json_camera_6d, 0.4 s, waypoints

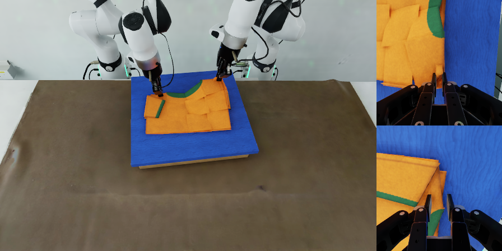R -120 -144 1041, 14 54 83, -13 -82 56, 27. L 126 -197 992, -18 58 80, -13 -82 56, 12. Camera 884, 2 -57 -82
{"right": {"position": [-0.120, -0.144, 1.041], "rotation": [-0.981, 0.188, 0.045, -0.131, -0.818, 0.560], "gripper": 0.027}, "left": {"position": [0.126, -0.197, 0.992], "rotation": [-0.976, 0.004, -0.219, -0.129, -0.817, 0.562], "gripper": 0.012}}

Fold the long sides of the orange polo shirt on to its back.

{"right": {"position": [-0.120, -0.144, 1.040], "rotation": [-0.981, 0.189, 0.044, -0.132, -0.818, 0.560], "gripper": 0.027}, "left": {"position": [0.123, -0.199, 0.992], "rotation": [-0.975, 0.004, -0.223, -0.132, -0.818, 0.560], "gripper": 0.000}}
